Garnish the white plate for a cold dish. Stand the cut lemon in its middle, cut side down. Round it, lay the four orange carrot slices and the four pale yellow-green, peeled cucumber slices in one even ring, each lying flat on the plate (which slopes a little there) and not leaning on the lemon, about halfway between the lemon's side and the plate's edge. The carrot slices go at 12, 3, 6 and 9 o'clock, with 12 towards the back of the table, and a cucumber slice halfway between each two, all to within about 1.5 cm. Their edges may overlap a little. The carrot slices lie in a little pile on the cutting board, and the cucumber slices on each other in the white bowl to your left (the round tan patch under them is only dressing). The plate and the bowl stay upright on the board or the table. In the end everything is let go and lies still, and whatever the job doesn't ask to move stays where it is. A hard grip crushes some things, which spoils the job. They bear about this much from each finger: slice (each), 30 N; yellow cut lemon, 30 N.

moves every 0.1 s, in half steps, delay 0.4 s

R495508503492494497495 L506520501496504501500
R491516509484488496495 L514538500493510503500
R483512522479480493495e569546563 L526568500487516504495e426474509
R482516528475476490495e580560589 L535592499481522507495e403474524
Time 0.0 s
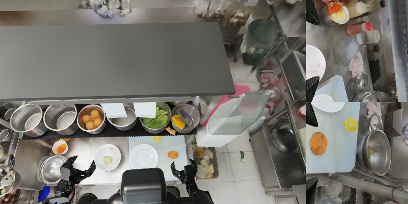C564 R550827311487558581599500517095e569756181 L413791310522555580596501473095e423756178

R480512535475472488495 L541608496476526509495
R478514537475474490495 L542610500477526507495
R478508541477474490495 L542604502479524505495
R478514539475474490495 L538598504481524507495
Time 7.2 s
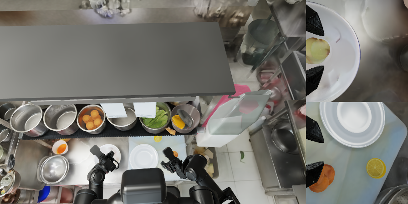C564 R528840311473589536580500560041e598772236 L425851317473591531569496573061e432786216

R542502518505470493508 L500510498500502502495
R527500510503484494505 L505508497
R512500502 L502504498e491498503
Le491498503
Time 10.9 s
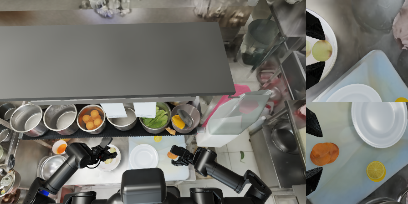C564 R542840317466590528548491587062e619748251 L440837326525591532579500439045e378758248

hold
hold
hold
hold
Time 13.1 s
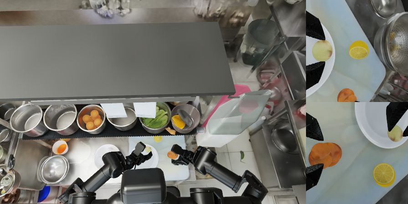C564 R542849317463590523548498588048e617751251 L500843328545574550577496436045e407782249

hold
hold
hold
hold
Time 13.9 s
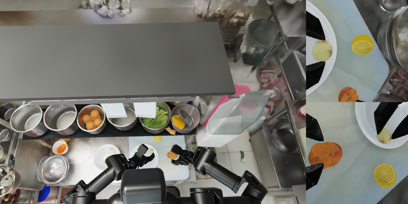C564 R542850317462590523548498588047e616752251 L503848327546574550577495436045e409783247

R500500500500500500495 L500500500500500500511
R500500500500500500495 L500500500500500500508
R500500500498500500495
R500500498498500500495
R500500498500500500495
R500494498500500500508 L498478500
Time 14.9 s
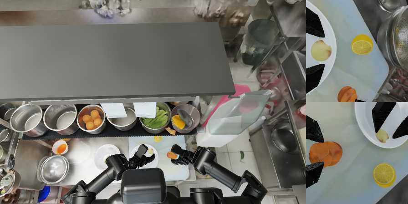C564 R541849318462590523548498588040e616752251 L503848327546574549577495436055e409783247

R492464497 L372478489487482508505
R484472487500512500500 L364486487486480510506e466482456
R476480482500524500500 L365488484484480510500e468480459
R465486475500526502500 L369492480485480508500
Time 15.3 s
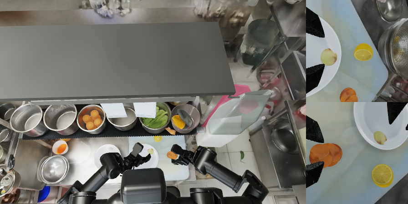C564 R541846317462590522549499587040e617751251 L493839324541578547580493441056e405782244

R460490472499524504500 L366494480486480510500
R460494470499524504508 L366496474486480510500
R460494470499526504500 L366496474486482510500e433442476
R460494470499526504500 L374520475484480510500e433438486
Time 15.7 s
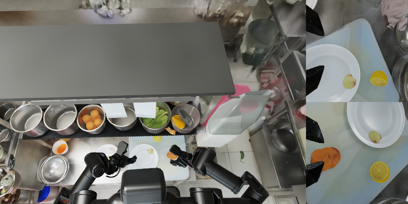C564 R539842314466590527559498581039e616753249 L467837320531585542588491453061e398778237

R460492470499524504500 L380544478482480511500
R467494475497518504500 L426552481485486508500
R474494482499514504508e479518481 L459550492489490506500
R488494496502508502500e497502495 L488528496496494501500e488490510
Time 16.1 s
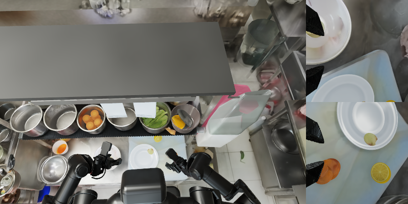C564 R532841308472590532573498569038e608763241 L442837315521591536594492466062e389770231

R496500497 L498508502e485486506
L494500499
hold
R503498505500500500508
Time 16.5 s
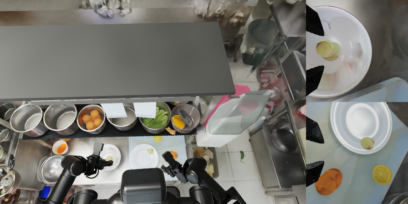C564 R527840304474590535580500559037e601770234 L428845312513595529597494475062e385766230

R503498505
R501498504
hold
hold
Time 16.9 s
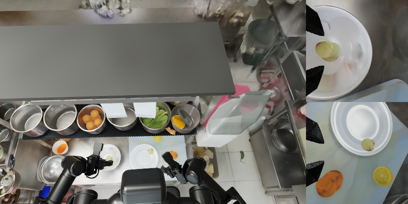C564 R526840303474590535581501559036e601770234 L428846312513595529597494476062e383765230

hold
R500500500500500500508
R511500508500498500500 L500512500500490502495
R520500517500494498514 L500524502500478502495
R541500537505490497512 L506532499500476500495
R550500544505486497509e556444545 L507534495498478502495
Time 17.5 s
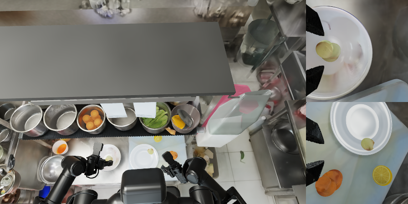C564 R527840304474590535581500559035e602770235 L428846312513595529597494476062e384765230

R562504546503484492514e556438547 L505530495498488500495
R562504548503482492512 L507522497498496498495
R547500539505486495515 L498516498500498500495
R538500530505492497510 L502514498500500500495
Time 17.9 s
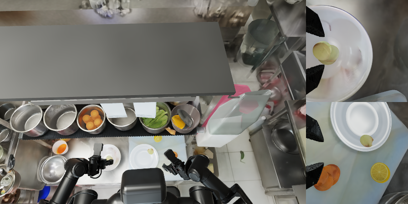C564 R531840308471590534577501563045e606766238 L427851313507595531599496490057e388769228

R518500513500496498506 L503510496498500500495
R510502503 L503506496500500500495
hold
L503502496
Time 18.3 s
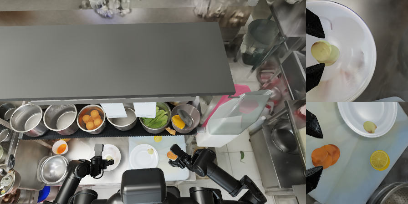C564 R540840316470590533570497571059e614756246 L428854313506595531600496493052e390771227

hold
hold
hold
hold
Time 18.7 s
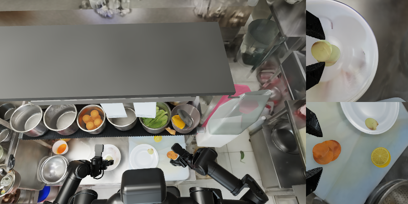C564 R542840317471590533569496572062e615754247 L428855312506595531600496493047e390771227

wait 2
R500504500502500500495 L502500500500500500495
R500508500502500498495 L502500500500500500495
R501518496501500496495 L500500500500500500495
R499522496503500496495 L500500500500500500495
R498520498505500497495 L500500502500500500495
R499520496503500496495 L500500502500500500495
R499518496500500498495 L500490500500500500495
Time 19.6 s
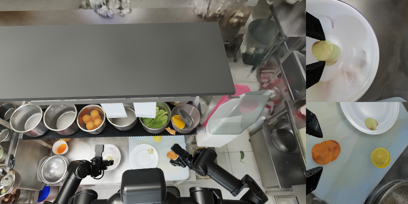C564 R542841317471590534569495572059e615755246 L428855312506595531600496493043e390771227

R498514498500500500495 L500480498498500500508
R500510500500500500495 L500460502504512501500
R498510498500500500495 L497446506510526500500
R498508500500500500495 L499442508512534500500
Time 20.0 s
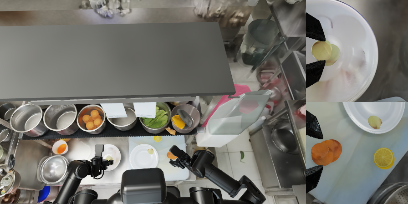C564 R542845317474590536569492572054e614757246 L428855312506595531600496493041e390770227

R498508500500500500495 L504444511512538502500
R500506500 L517454523508540503500
R500506500 L525464534506542503500
R500504500 L537474552506542503500
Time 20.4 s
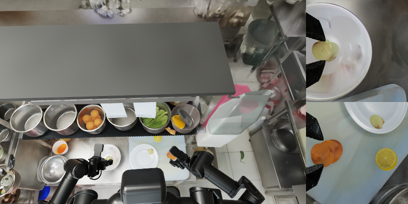C564 R542847317474590536569491572049e613757245 L429847313511593534598495481041e386766228

R500504498 L542480559506542503500
R500504500 L536484554506534503500
R500506500 L526486544506526503500
L514494524502512500500
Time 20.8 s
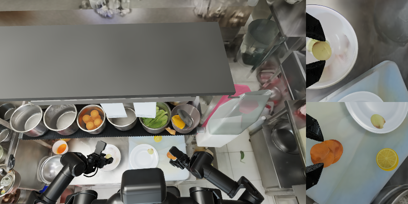C564 R542849317474590536569491572045e613758245 L434839317521592533588497453041e378759236

L502498510
Le495492505
Le495492505
L494500501
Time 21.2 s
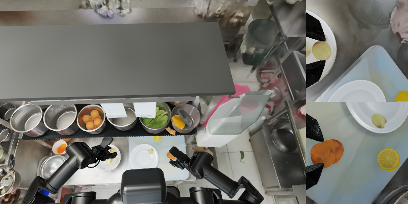C564 R542849317474590536569491572045e613758245 L441836326527591531576500435041e378757248

L496500501
hold
hold
hold
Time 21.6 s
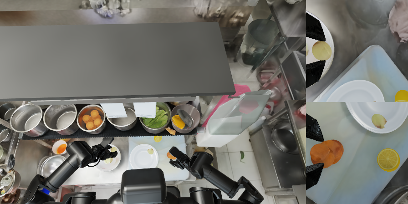C564 R542849317474590536569491572045e613758245 L441836327527591531576499435041e377756250

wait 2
R500500500500500500495 L518500489500498502500
R500500500500500500495 L538500477498496502500
R500500500500500500494 L577498457496492499500
R500500500500500500494 L595498448496488501500
R500500498500500500494 L617506439490486500500e597588503
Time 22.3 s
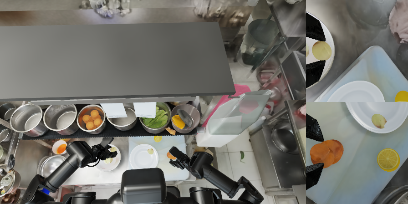C564 R542849317474590536569491572045e613758245 L441836327526591531576500435041e379758250

R500500498500500500494 L615512438488484502500e584560519
R500500498500500500494 L609524434482484509500
R502500498500500500494 L621530425478486511500e577540536
R502500498500500500494 L594540441483490507500
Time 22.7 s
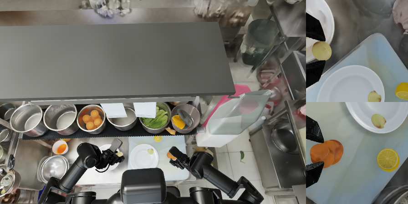C564 R541849317474590536569491572039e613758245 L454837318521593530580501441041e391771249

R502500498500500500495 L558546462489498504500
R502500498498500500507 L524540486e504500513
L513530492e485490516
L496516501
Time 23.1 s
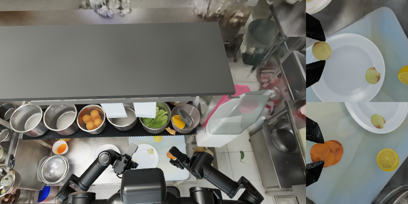C564 R541849317474589536569491572036e613758245 L475841306513597522587500451041e404780253

L498504500
hold
hold
hold
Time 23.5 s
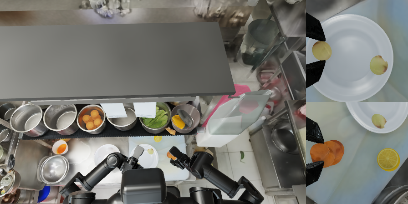C564 R542849317474590536569491572036e613758245 L480848303511598519588499452041e407781256

hold
R500496502 L500500500500500500514
R500492502 L500500500500500500511
R498486502 L500500500500500500508
R497482504 Le486490514
R499480504 Le483488516
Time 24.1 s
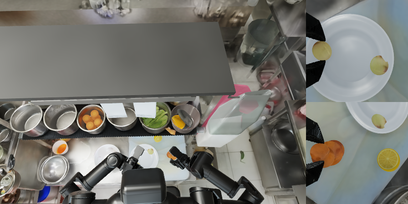C564 R542849317474590535569492572036e613758245 L480848303511598519587499451042e407781256

R500478502
R494474497 L502482500
R491472495 L500462500
R482478487500504502500 L472450510502496498507e452464521
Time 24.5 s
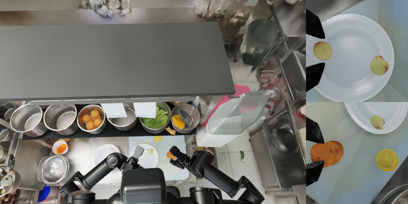C564 R542847316474590535569492572036e613758246 L480849303511598519588499452051e406780257

R474482482499510504500 L440446519505494497507e422444519
R465490475499510506500 L403462526504492499510
R463494474497508506500 L389478528505490497507
R466496473497508506500 L377490524505488497505
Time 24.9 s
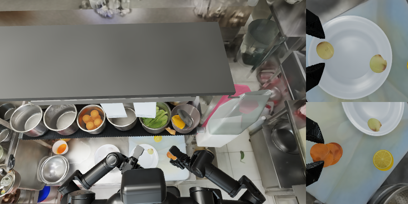C564 R541843315474590535570492571036e613757245 L479844302512598518588498452052e403778258

R465492477499510506500 L378494518505490497500
R466494473497510506500 L378498516504490499500
R465496475497508506500 L378500516502488498500
R471496479497508504500 L395526512503488496500
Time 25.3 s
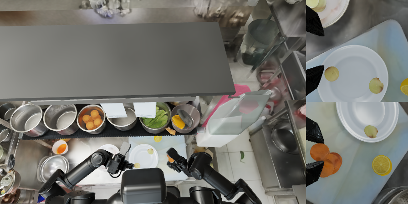C564 R535841311474590535574495567036e610762242 L461837307514597522590497456061e387765256

R475496480497506504500 L409552512505488497500
R478494487499504504500e496504501 L443558500500492498500
R483496489500504502500e503498505 L468550497498494498500
R494498497 L494526499
